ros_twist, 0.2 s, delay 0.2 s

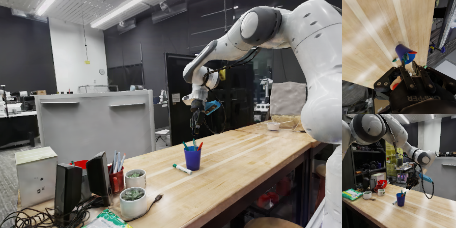R 568 -112 161, -24 45 -86, -84 34 42, 30. Camera -26 547 358, 76 -64 -12, -65 -76 -4

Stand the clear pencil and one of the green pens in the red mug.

twist: {linear: {x: -0.016, y: 0.036, z: -0.069}, angular: {x: -0.01, y: 0.01, z: 0.00}}
gripper: {position: 0.031}
